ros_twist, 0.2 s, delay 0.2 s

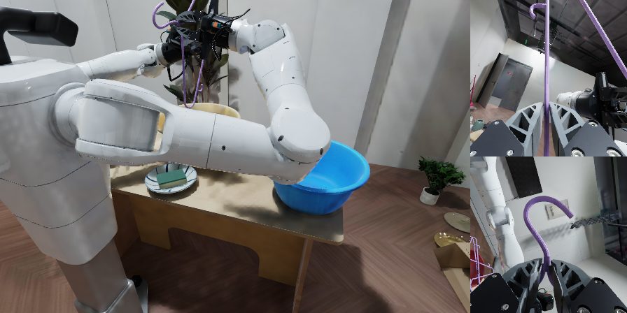R 376 -82 582, -3 99 14, 34 -12 93, 14. L 507 -91 533, -1 -94 33, -92 14 37, 5. Camera -286 -516 637, 79 33 -51, 38 -92 0

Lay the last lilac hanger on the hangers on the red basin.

right_twist: {linear: {x: 0.000, y: 0.000, z: 0.000}, angular: {x: 0.00, y: 0.00, z: 0.00}}
right_gripper: {position: 0.044}
left_twist: {linear: {x: 0.000, y: 0.000, z: 0.000}, angular: {x: 0.00, y: 0.00, z: 0.00}}
left_gripper: {position: 0.000}
